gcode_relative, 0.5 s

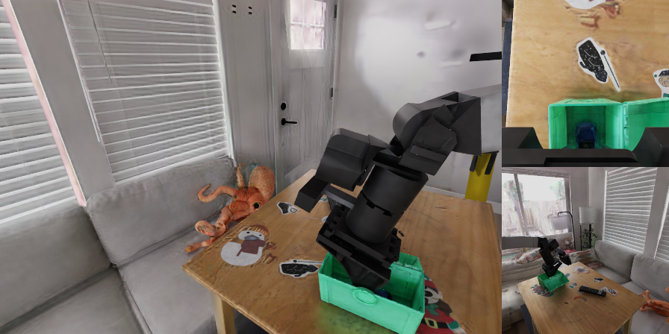R 453 215 42, 31 7 -95, 23 -97 0, 40. Camera 355 521 358, 71 -61 -36, -67 -74 -8

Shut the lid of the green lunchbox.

G91 G1 X-15.6 Y-5.0 Z61.1 A0.6 B0.0 C-0.1 S30.7
